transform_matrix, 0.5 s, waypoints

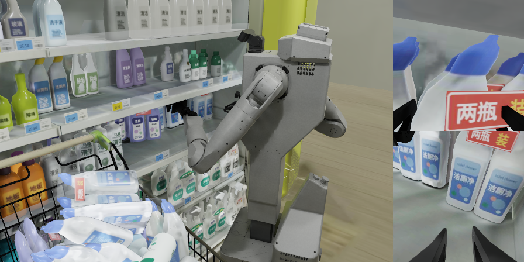R 328 -293 427, 98 1 -18, 5 -98 18, 27. L 620 -126 502, 82 -47 34, -52 -85 9, 80. Camera -272 1676 1031, 35 -87 -34, -93 -38 0
right matrix: 0.171 0.046 0.984 0.328 0.188 -0.982 0.013 -0.293 0.967 0.183 -0.176 0.427; gripper: 0.027
left matrix: -0.242 -0.522 0.818 0.620 0.254 -0.847 -0.466 -0.126 0.936 0.095 0.338 0.502; gripper: 0.080

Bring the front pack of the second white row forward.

right matrix: 0.171 0.046 0.984 0.328 0.188 -0.982 0.013 -0.293 0.967 0.183 -0.177 0.427
left matrix: -0.261 -0.531 0.806 0.620 0.266 -0.843 -0.468 -0.124 0.928 0.093 0.361 0.512; gripper: 0.039
